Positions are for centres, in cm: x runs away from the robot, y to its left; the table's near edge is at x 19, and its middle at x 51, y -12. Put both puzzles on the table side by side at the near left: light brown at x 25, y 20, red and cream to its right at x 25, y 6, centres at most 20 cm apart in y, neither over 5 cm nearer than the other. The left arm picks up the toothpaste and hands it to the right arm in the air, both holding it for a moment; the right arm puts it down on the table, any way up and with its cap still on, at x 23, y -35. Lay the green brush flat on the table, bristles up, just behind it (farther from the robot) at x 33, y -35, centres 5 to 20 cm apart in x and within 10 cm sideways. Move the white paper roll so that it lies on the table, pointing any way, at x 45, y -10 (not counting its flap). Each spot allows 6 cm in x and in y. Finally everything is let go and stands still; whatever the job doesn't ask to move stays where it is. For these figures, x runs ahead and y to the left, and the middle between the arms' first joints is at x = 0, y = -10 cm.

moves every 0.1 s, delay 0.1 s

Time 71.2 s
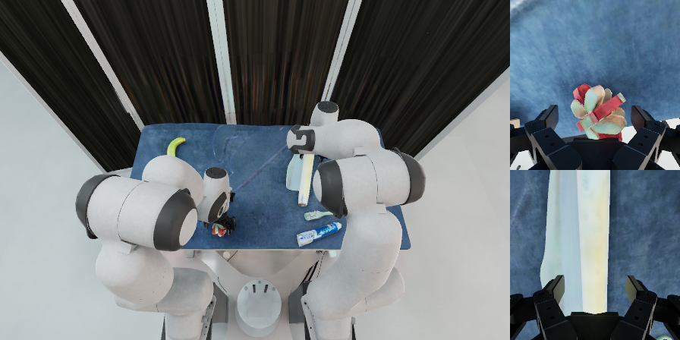C561 R559764409500600500597499477070e556632314 L460781334492596472596500473085e445622295

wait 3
R500512501 L500487501
R500523501 L500473502
R500532501 L496462508
R501538504 L494454515
R502539506 L493454519501501498500
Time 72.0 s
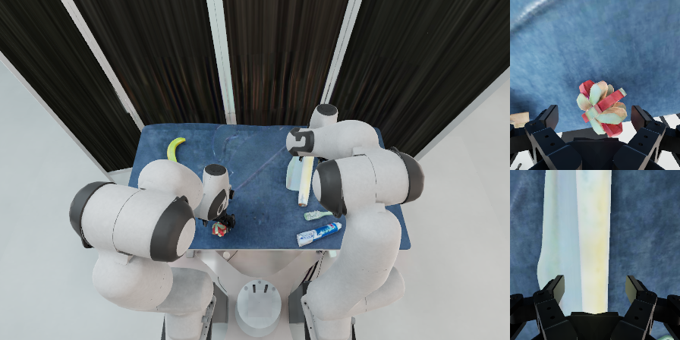C561 R559766407500600499597500477070e556632314 L459778336491596472596501473085e445620290

R502541508 L491459525506501495500
R502542509 L489467528511501493500
R502533510 L490478519509501494500
R502523510 L489485518509501494500
R502513512 L490490516509502495500
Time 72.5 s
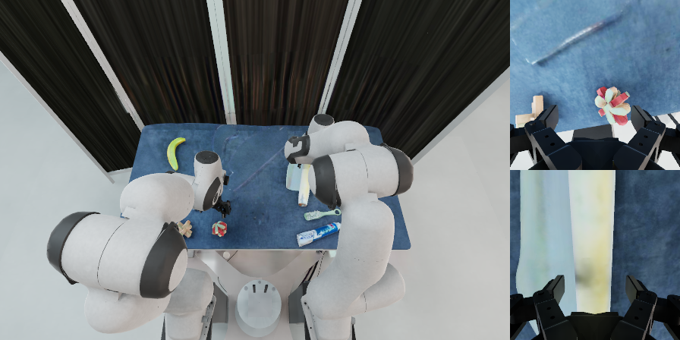C561 R559778406500600498597499477070e555637321 L456763346493598482597502474085e443618275

R501507513 L491493517509502495500
R501505513 L492495513507502495500
R501506512 L493496512506502495500
R501507510 L493497510505502496500
R501507507 L494498509505501496500
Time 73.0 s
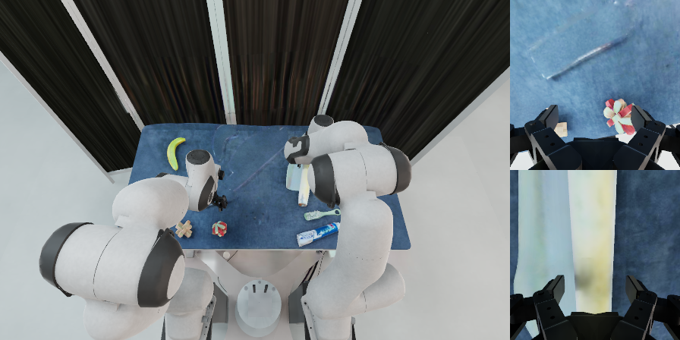C561 R559780408500600499597499477070e555638322 L453760352496600493596502474085e442618271

R501505504 L494498508504501496500
R500502501 L494499508504502497500
L494499508504502497500
R499498499 L495499507503502497500
R500498499 L495500504502502497500
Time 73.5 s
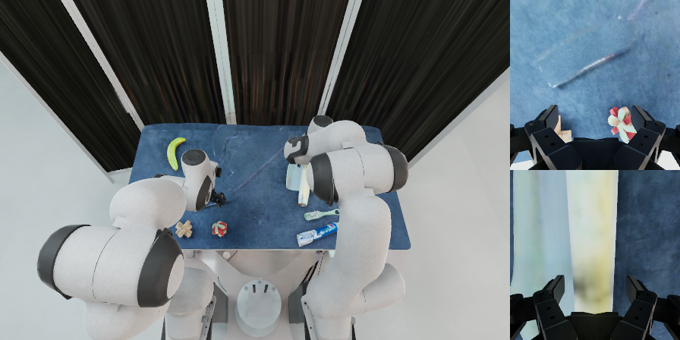C561 R559782409501600500597499477070e555640324 L452759356498600498597502474085e442618271

R500498499 L496500502501501497500
R500498499 L497501501
R500498499 L498501500
R500498499 L498501500
R500498499 L498501500
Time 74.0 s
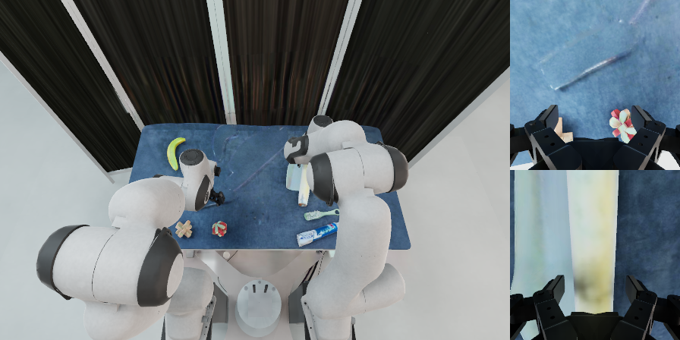C561 R559782409501600500597499477070e555640324 L451759357499600499597501474085e441618271

R500498499 L498501500
R500498499
R500498499
R500498499
R500499498
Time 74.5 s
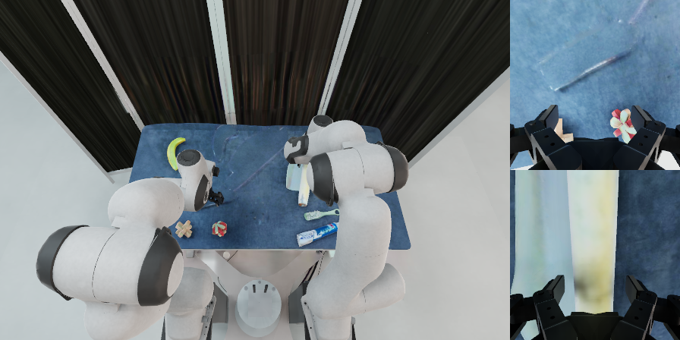C561 R559782409501600500597499477070e555640324 L451759357501600500596499473085e441618271

R500499498
R500500498
R500500497
R500500497499499500460
R500500497499499500460
R500500498499499500460
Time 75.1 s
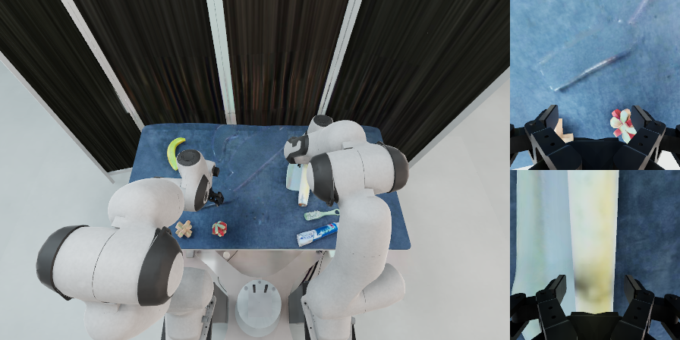C561 R559782409501600500597500477062e555640324 L451759357501600500596499473085e441618271

R500500498500500500460
R500499499500500500460
R500499499500500500461
R500500500500500500461
R500499500500500500461
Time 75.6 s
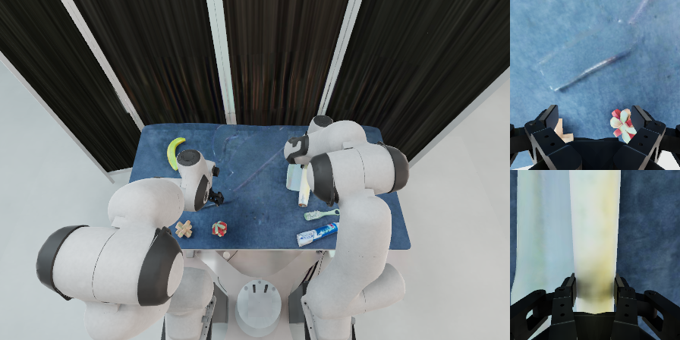C561 R559782409500600500597499478039e555639324 L451759357501600500596499473085e441618271

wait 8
R496489498
R492477497
R481472492
R472470487
R463476482
R458483479
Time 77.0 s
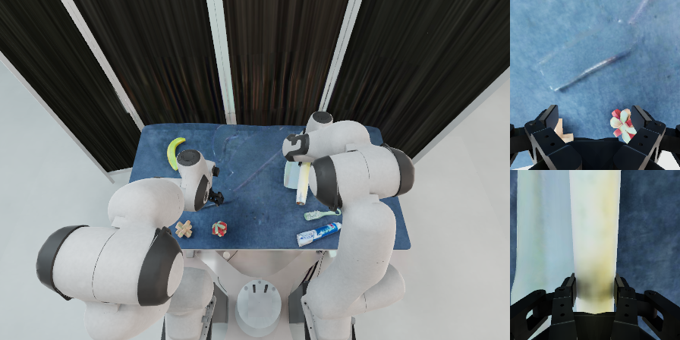C561 R554774408499600500598501478039e555636319 L451759357501600500596499473085e441618271

R457490477
R458494478
R460497479
R461498480
R462498481
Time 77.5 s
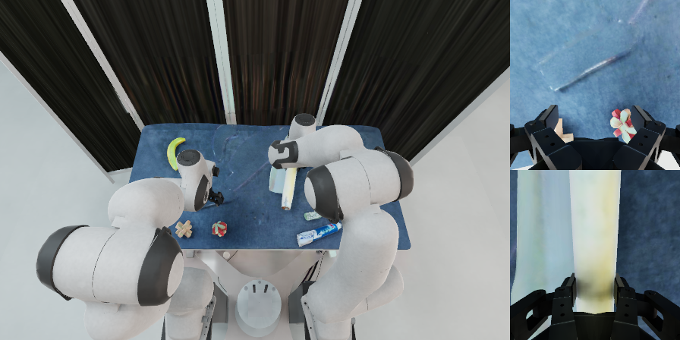C561 R537771400499600499598501479039e551632313 L451759357501600500596499473085e441618271

R461499482
R461500483
R460500484
R460502484501502498490
R460503484502502498490
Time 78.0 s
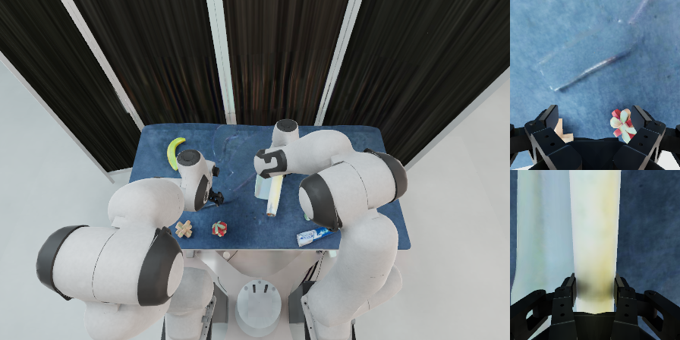C561 R521770393499600498598501479039e547630310 L451759357501600500596499473085e441618271

R460505485502502498490
R461507486502502498490
R472506492502502499490
R477511494503502499490
R481515497503502499490
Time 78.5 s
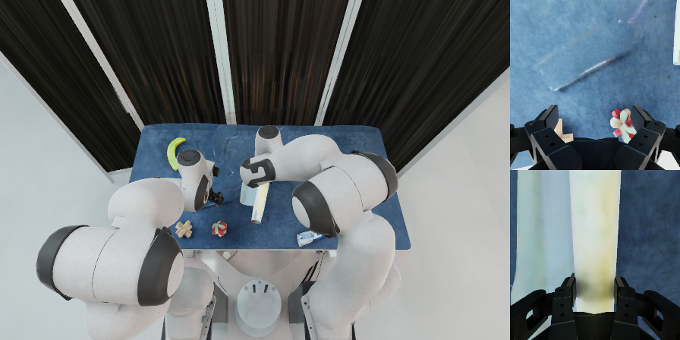C561 R508771387499600497598500479039e543630308 L451759357501600500596499473085e441618271

R482518498503502498490
R484518500502501498490
R488520502502501498490
R492520505503501499490
R495520508503501499490
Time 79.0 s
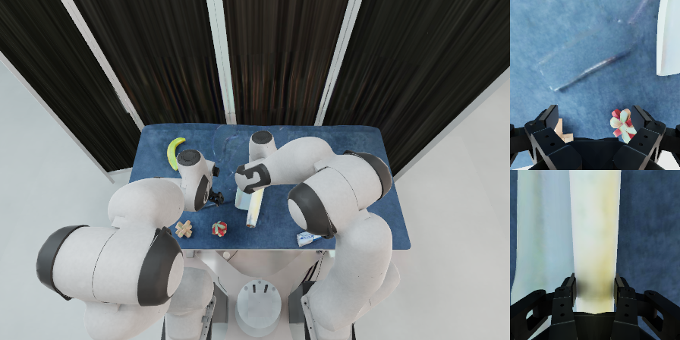C561 R502774383499600497598500478039e541631309 L451759357501600500596499473085e441618271

R496520508503502499490
R496519508502502499490
R496519508
R495518508
R495516509
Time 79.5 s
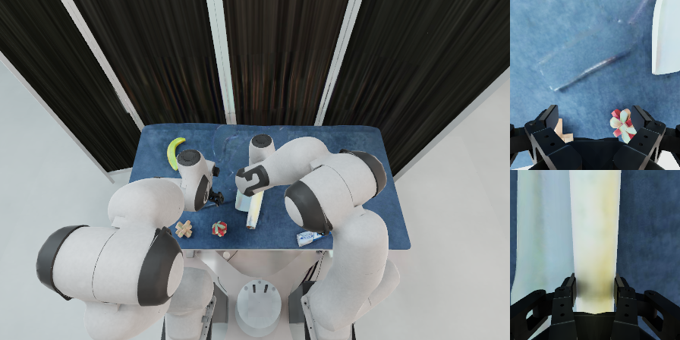C561 R503778383500600498598500478039e540633311 L451759357501600500596499473085e441618271

R495513509
R494510509
R494509510
R494508510
R494508510502501499531
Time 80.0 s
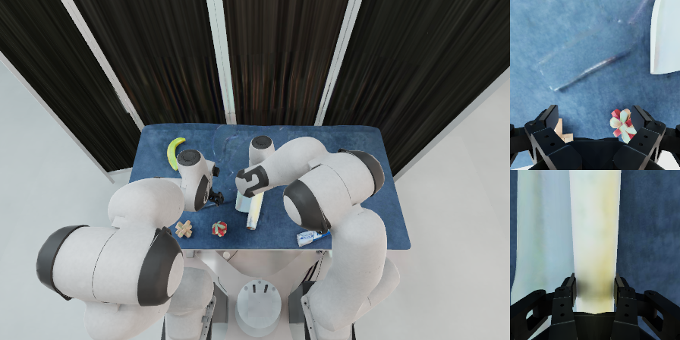C561 R503780383500600498598500478039e539634312 L451759357501600500596499473085e441618271

R495508508502501499531
R496507505502500499531
R498505503501500499524
R500502500500500499515
R502500500500500499506
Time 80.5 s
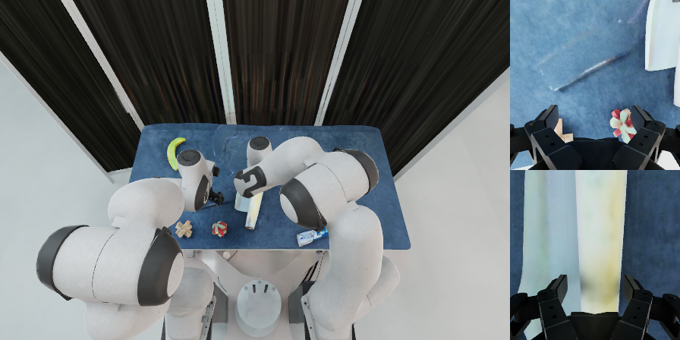C561 R501782385500600500597500477067e537636314 L451759357501600500596499473085e441618271

R503498500
R503498500
R502498499
R501498499
R501498498
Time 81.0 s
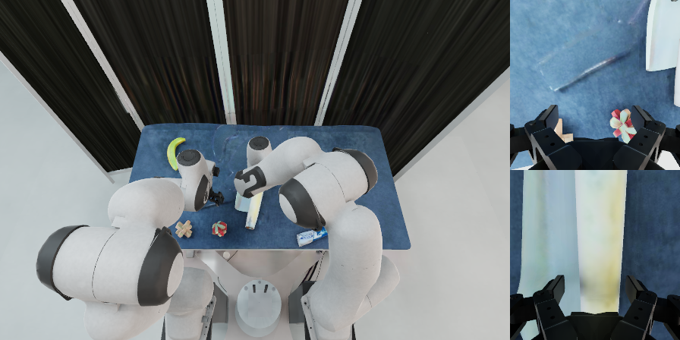C561 R501782385501600500597499477070e537636314 L451759357501600500596499473085e441618271

R500498498
R501498498
R501498498
R501498498
R501498498
R501498498
R501498498
R501498498
R501499498
R501500498
R501500498
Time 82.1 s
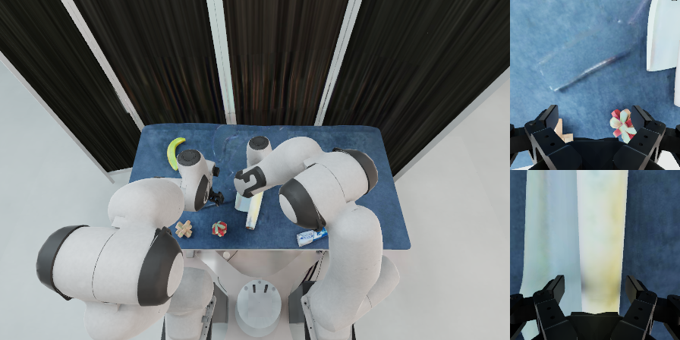C561 R501782386501600500597499477070e537636314 L451759357501600500596499473085e441618271

hold
hold
hold
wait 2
R500488500
R500475500
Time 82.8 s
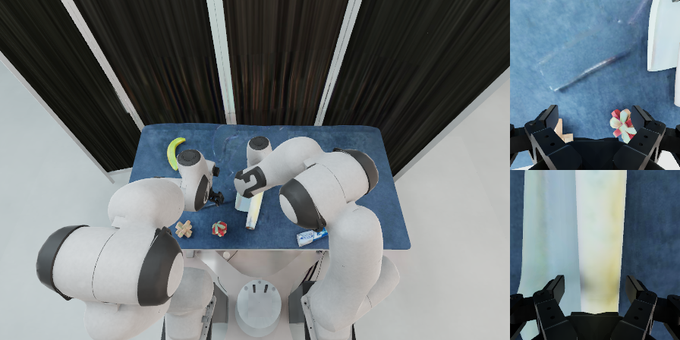C561 R501782385501600500597499477070e537636313 L451759357501600500596499473085e441618271

R500455500
R500439500
R501438500501500501515
R501443499501500501515
R502464497500500501512
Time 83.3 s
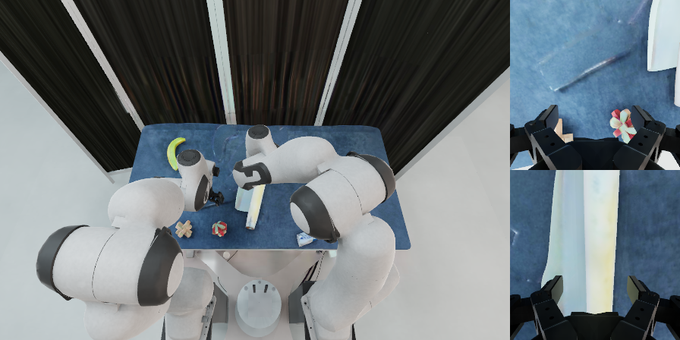C561 R501765386501600500597499477078e542629305 L451759357501600500596499473085e441618271

R502484497
R502498497
R501505498
R501506500
R500504501
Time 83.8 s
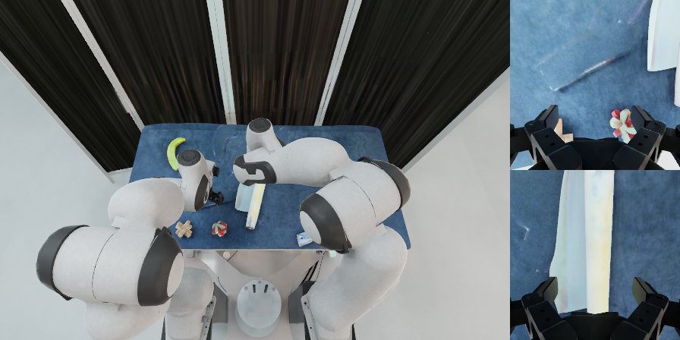C561 R501758385500600499597500477085e546626300 L451759357501600500596499473085e441618271

R499503503
R499503503
R499503503
R499502503
R499502503
R498501504
R498501504
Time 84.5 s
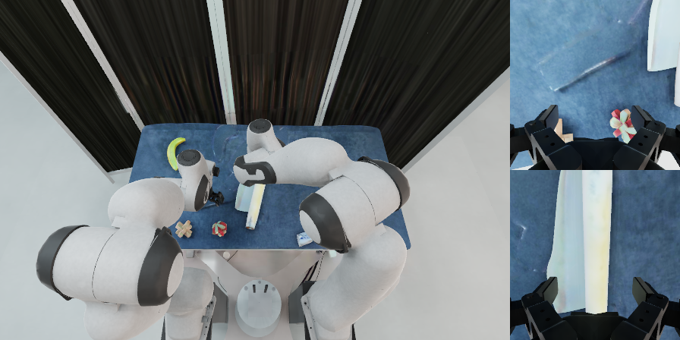C561 R502759384501600499597499477085e545626300 L451759357501600500596499473085e441618271

R497500504
R498500502
R498500501
hold
hold
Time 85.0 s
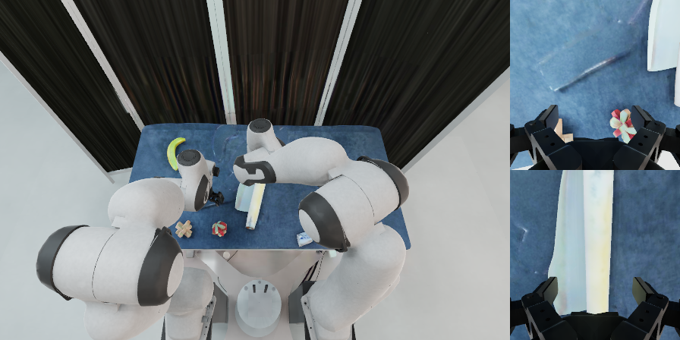C561 R502759385500600499597500477085e545626301 L451759357501600500596499473085e441618271

hold
hold
hold
hold
hold
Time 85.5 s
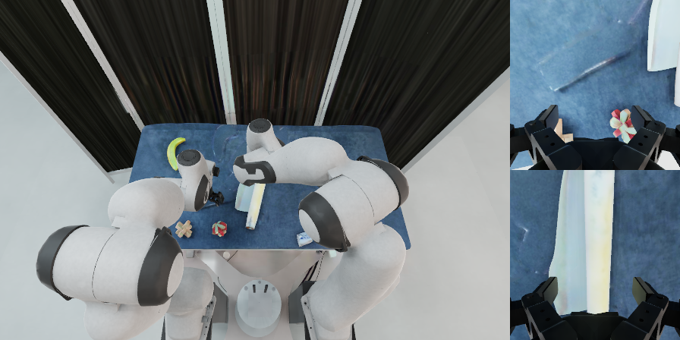C561 R501759385500600499597500477085e545626301 L451759357501600500596499473085e441618271

hold
hold
hold
hold
hold
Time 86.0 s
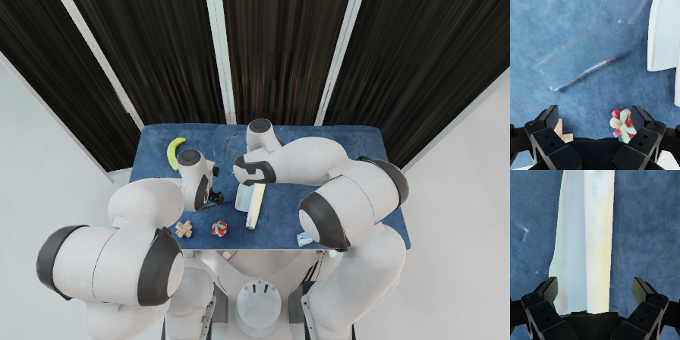C561 R501759385500600499597500477085e545626301 L451759357501600500596499473085e441618271

hold
hold
hold
hold
hold
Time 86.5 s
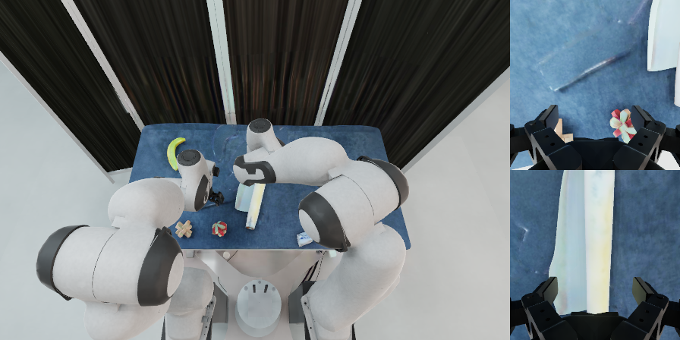C561 R501759385500600499597500478085e545626301 L451759357501600500596499473085e441618271

done
